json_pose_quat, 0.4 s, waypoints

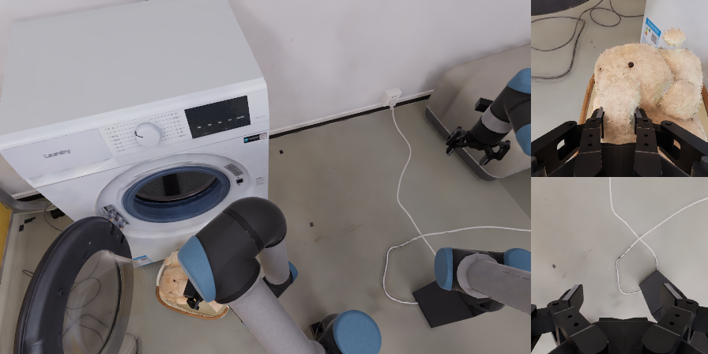R 327 -251 604, -1 -1 -100, -67 -74 2, 85. L 309 659 239, 32 56 -77, 87 -49 0, 28. Camera -1 486 1371, 50 -16 -85, -31 -95 0
{"right": {"position": [0.327, -0.251, 0.604], "rotation": [0.009, 0.932, -0.361, -0.003], "gripper": 0.085}, "left": {"position": [0.309, 0.659, 0.239], "rotation": [0.172, -0.813, -0.473, -0.294], "gripper": 0.028}}

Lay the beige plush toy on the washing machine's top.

{"left": {"position": [0.310, 0.659, 0.268], "rotation": [0.171, -0.812, -0.472, -0.296], "gripper": 0.000}}
